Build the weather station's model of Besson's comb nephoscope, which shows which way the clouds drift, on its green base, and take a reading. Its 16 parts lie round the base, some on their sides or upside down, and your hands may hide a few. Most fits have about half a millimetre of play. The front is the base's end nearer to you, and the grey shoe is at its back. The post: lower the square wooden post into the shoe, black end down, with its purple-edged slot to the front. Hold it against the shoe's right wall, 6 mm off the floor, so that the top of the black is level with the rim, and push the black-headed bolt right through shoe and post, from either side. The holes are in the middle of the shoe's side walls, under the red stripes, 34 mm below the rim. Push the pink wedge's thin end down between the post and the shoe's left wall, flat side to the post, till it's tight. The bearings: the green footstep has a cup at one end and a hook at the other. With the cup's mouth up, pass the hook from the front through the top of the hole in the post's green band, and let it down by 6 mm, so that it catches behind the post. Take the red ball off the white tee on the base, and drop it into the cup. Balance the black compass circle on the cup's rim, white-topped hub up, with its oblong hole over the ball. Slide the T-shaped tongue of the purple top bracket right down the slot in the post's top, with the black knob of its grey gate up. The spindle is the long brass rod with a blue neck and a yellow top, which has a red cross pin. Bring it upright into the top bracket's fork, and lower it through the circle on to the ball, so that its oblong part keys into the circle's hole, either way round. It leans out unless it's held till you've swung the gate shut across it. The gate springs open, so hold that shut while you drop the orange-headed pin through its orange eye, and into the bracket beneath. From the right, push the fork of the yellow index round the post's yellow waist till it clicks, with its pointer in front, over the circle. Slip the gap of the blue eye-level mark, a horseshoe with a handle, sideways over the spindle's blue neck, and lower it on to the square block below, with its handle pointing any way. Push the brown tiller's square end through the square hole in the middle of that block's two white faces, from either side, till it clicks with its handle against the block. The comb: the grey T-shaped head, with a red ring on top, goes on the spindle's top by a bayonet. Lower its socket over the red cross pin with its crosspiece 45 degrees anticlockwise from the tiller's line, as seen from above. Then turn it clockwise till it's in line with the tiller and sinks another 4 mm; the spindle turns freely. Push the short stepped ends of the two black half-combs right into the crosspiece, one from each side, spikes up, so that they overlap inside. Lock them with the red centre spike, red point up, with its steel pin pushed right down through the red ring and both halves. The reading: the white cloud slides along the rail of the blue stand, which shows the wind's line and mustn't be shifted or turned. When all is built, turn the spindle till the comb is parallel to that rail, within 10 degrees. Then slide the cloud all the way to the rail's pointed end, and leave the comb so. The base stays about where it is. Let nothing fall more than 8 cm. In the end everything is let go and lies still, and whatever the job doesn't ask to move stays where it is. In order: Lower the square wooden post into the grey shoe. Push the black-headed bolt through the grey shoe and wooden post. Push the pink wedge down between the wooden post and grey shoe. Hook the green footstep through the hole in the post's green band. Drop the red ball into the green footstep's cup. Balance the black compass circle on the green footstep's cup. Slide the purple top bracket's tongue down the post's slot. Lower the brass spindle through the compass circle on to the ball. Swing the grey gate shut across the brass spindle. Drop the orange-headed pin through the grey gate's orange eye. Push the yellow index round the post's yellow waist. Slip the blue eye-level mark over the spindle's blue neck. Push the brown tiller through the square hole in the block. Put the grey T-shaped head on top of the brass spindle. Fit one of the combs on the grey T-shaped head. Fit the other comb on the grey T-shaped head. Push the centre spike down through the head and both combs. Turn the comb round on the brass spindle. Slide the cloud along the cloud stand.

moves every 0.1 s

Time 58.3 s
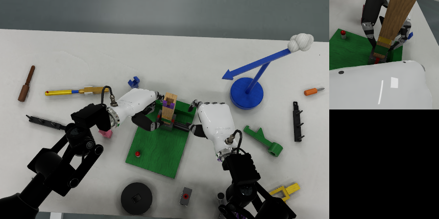C572 R518713313425561525512476596028e582696220 L500721316574563477530500595026e420681244

L506500493498503499490
L506500492498503499490
L506500492
L506500493
L506500493
L503500496500501499525
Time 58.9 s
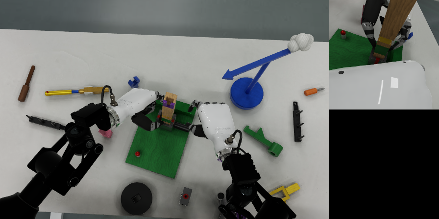C572 R518713313425561525512476596028e582696220 L500721316574563476530500595026e420681244

L499500500501500500525
L500500500500500500515
L499500500500500500505
hold
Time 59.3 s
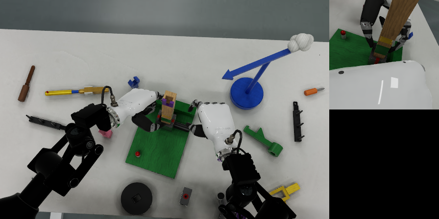C572 R518713313425561525512476596028e582696220 L501721315574563477531499595037e420681244

hold
hold
hold
hold
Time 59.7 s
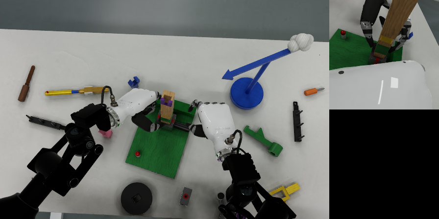C572 R518713313425561525512476596028e582696220 L501721315574563477531499595037e420681244

hold
hold
R510496497
R521492493500499501500
R537489489500499501500
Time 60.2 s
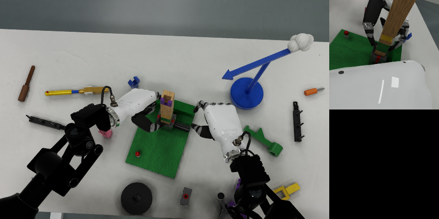C572 R523710311423560524511476596028e586694217 L501721315574563477531499595037e420681244

R546488486501500501500
R551488482e531490465 L495499502
R553488480500500500500e530487462 L491498503
R550488477499500501500 L486497505
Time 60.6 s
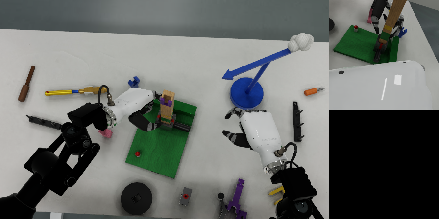C572 R543702304421556526512473596028e598689204 L498720316574563476531499595037e418680243

R552488477 L485496505
R550488475499501499500 L483491504
R550487474 L483486502499500500500
R548487473498501498500 L481477495499503501500
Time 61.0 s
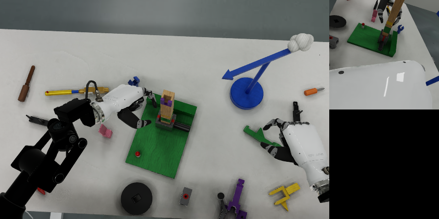C572 R563693295421555528514472595028e609678188 L491716316574562474532501595037e413678243

R547487473498502497500 L480470488499505503500
R536492477497501497500 L469477480499505507500
R526497481497500498500e508470478 L459486474499505510500
R523495484498499498500e505474482 L452506480500500509500
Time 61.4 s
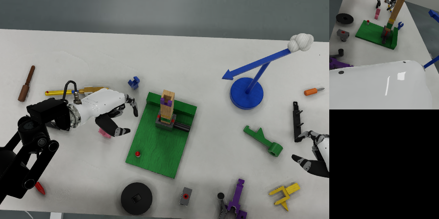C572 R577686287423557528514472595028e612665176 L478708308565569468538506592037e403672239

R524496485497500498500 L450521489501496506500e471486475
R530492481497500498500 L456534497502494503500e479492477
R538488476497499497500 L463539503504493501500
R534494478495500498500 L474537502503495500500
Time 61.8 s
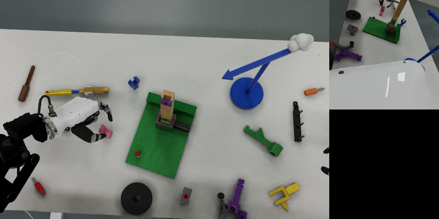C572 R590680279425560526512473596028e612658169 L461721308566572477531502595037e395670231

R527498483495501499500 L483531501503498500500
R514499491 L493517500
R504502497 L498506499
hold
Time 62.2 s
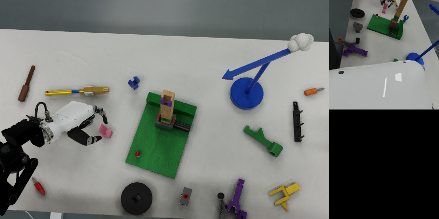C572 R595679275425561525512476596028e611656166 L458726308566572480530499595037e395671229

hold
hold
L502506500500500501489
L504512499500500501489
L505513499
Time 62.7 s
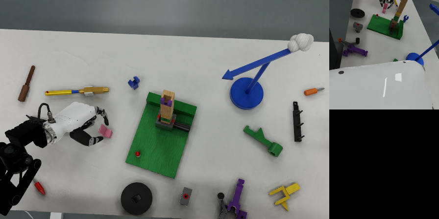C572 R595679275425561525512476596028e611656166 L459729308565573480530499595034e396673229

L504513499
L504511498
L503510498
L502509499
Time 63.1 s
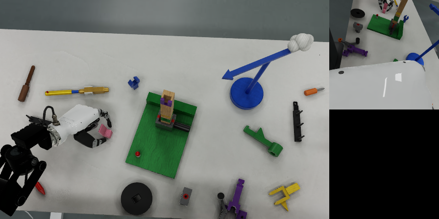C572 R595679275425561525512476596028e611656166 L460733308565573480530499595034e398674229

L502508499
L501505499
L501502499
hold
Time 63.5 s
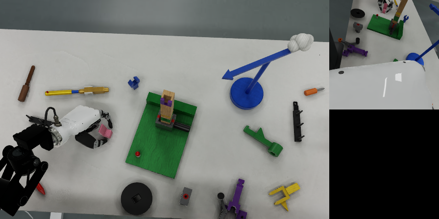C572 R595679275425561525512476596028e611656166 L461735307565573480530500595034e398675229

hold
L500501499500500500470
L500501499500500500470
L500500500500500500487
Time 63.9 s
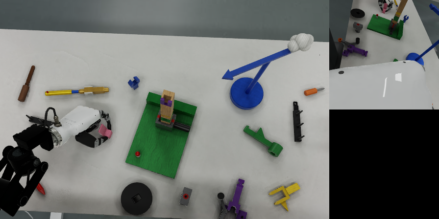C572 R595679275425561525512476596028e611656166 L461735307565573480530500595019e398675229

L500500500500500500487
L500500500500500500487
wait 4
R500500500500500500510 L499495500
R500500500500500500510 L499489500
R500500500500500500507 L498483501
L498480501
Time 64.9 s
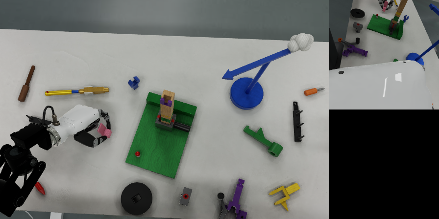C572 R595679275425561525512476596034e611656166 L461730307565573479530500595019e397673229

L500479500499500497490
L502479498498500493490
L507476494497500487490
L510474490495500482490
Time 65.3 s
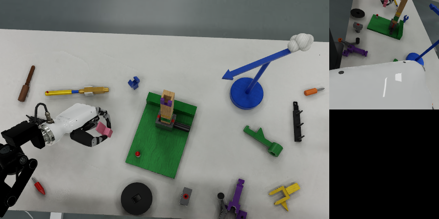C572 R595679275425561525512476596034e611656166 L463721304575561476531500595019e395672227

L512472488494500480490
L512470488493499479490
R488497503504497500500 L513470487493499478490
R476494505508493501500 L514470488494499478490
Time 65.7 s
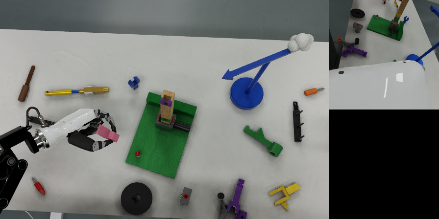C572 R592679276424561524509473596035e611657167 L470708299590532471530501595019e395674223

R460490507512489503500 L514471488493499478490e500503491
R451487508515486504500 L514471488493499477490e501504492
R444485507518485504500 L512473487493499478490
R442485507518485505500 L512473488493499478490
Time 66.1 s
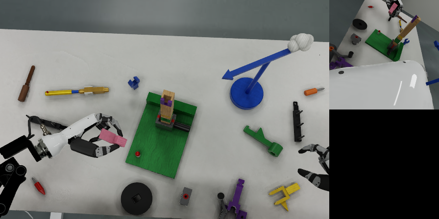C572 R574677279418554521495457590035e611662170 L475698294596501471529503596019e395676220

R440484505518485506500 L512473488492500478490
R440483504519485506500 L511474488492500478490
R439483502519485508500 L510475489492499478490
R440482502519486508500 L510475489492499478490
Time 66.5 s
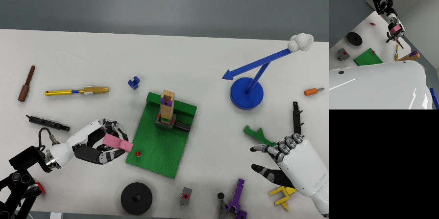C572 R548674280411543513480436574035e609674180 L480686288591467474530506595019e399681215

R441482502519486508500 L510476489491499478490
R441482502518486509500 L509476489491499478490
R441482501518487509500 L509478489491500478490
R440481500518487508500e477521546 L508478490491500478490
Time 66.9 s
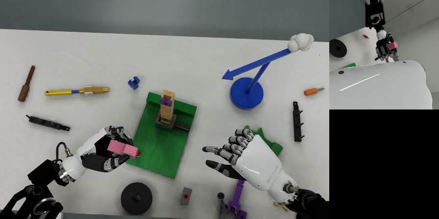C572 R520669280405531502474417549035e599689197 L485675283573434482532510594019e404687209

R442481498517487507500e479514548 L507478490491499478490
R446481498518488505500 L506478490492499479490
R454483496514490505500 L505482492494500483490e510506491
R464484495510493505500e484501532 L503486494495500487490e507504494
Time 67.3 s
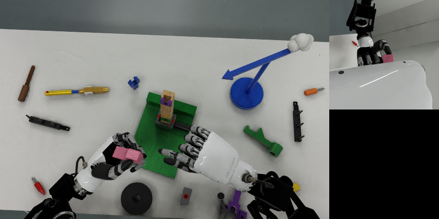C572 R500664279404525492474407526035e591694212 L487666279553416492534512593019e410690204

R481490497506496503500e496496520 L502493497497500494490
R496494501503499501500 L500498499
R499498500
R499498499
